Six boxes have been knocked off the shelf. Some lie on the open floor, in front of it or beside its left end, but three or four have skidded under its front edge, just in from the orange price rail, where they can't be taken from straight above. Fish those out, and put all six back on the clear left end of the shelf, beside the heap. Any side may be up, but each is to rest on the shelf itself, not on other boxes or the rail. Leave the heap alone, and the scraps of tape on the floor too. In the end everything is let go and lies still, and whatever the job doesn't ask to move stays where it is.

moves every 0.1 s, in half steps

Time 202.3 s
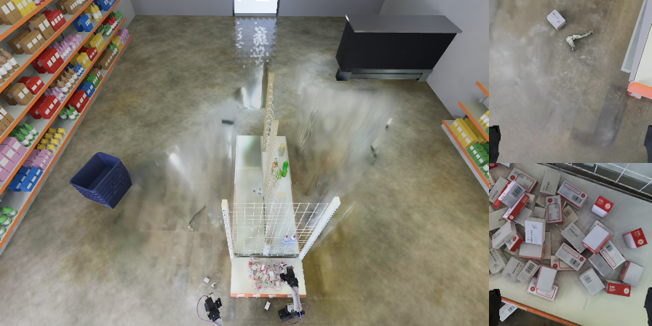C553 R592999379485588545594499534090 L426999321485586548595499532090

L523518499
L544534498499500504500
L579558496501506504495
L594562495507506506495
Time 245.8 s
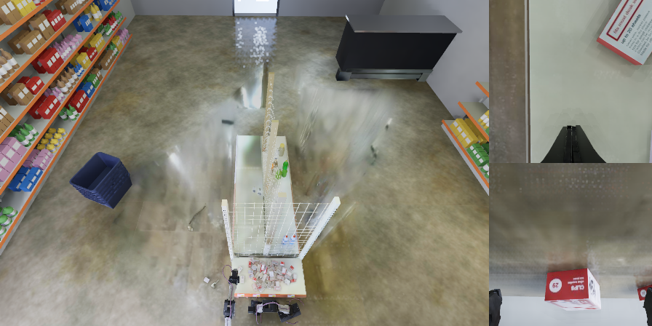C553 R531999335502583556400502501089 L470999382498593536600502501000

R493490503 L517554498493504496500
R494492501 L515548497493504496500
R494492501 L515546497491504496500
R494492501 L515546495491504496500
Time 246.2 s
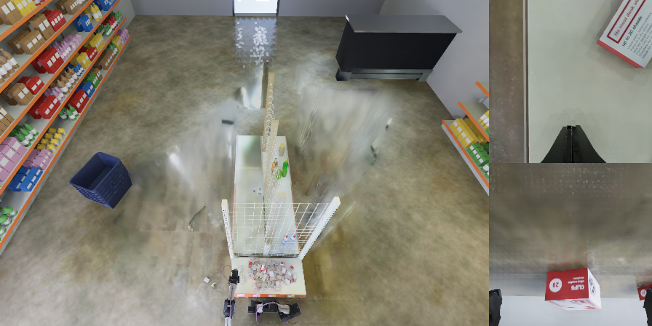C553 R531999335502583556400502501089 L470999382498593537600502501000

R494492501 L516546493491504496500
R494492501 L516546493491504496500
R494492501 L516546493491504496500
R494492501 L516546493491504496500
R494492501 L516546493491504496500
R494492501 L514540495493504496500
R494494501 L511524496495504497500
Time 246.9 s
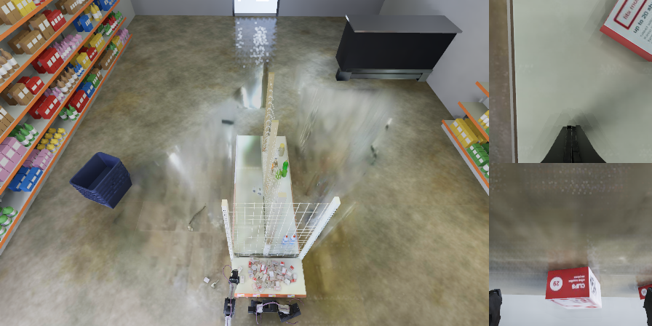C553 R531999335503583556400502501089 L471999381499594533600501500000

R494494501 L510506500
R494494501 L508502500
R494494501 L506502499
R494494501 L506502499
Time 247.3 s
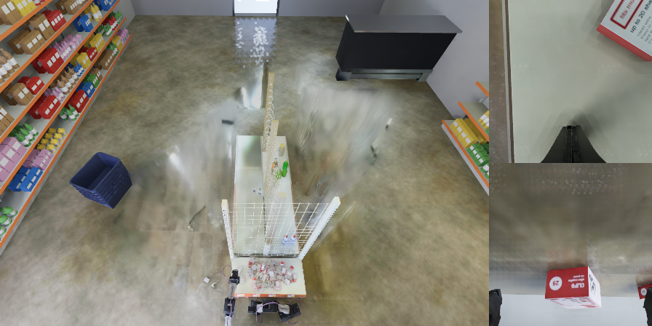C553 R530999335502583556400502501089 L471999381499594533600501500000

R494494501 L506502501
R496496499 L506502501
L506502501
L506502501
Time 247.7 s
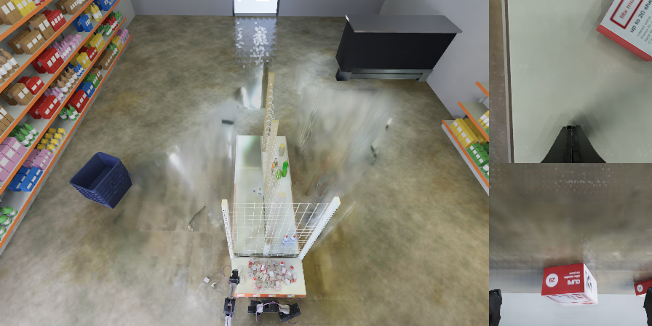C553 R530999335502583556400501501089 L471999381499594533600501500000

L506502501
L506502501
L506502501
L504502499
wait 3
R497512514 L493478496500500500510
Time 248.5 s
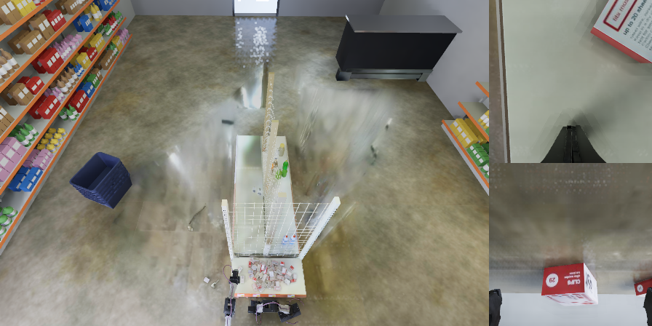C553 R530999335502583556400501501089 L472999382500594533600500499001

R496522526 L482452496500498500510
R495530540 L446438495500486502517
R497538549 L410426497501474502511
R500540545 L366432503504454501516
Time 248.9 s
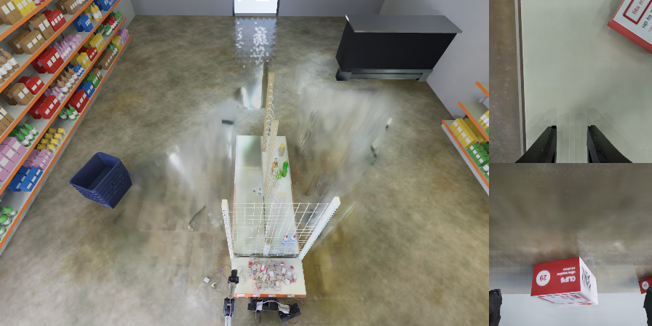C553 R529999341501583556400500503089 L467999380499596529600500503021

R501536537 L335440504506440501511
R500532527 L322454505508426502516
R500534518 L324468504509420504511
R501534515 L337500501507416506516
